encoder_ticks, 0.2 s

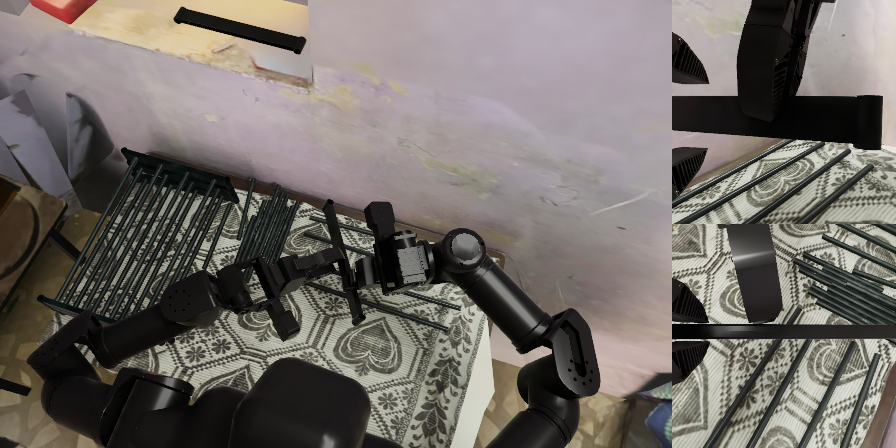R joints -79 -32 73 -96 -163 58 -68, 390 21 215, -1 42 -91, 48 -79 -37, 15. L joints -5 57 -24 -135 -44 1 -31, 433 71 210, 65 -66 -37, -20 32 -93, 53. Camera 12 -63 1303, 42 13 -90, 30 -95 0
1144,1684,2874,959,193,2702,1276,15,1985,2696,1772,509,1545,2065,1697,53

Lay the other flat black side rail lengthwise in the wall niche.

1144,1685,2874,959,193,2702,1276,0,1956,2669,1746,539,1531,2051,1700,13
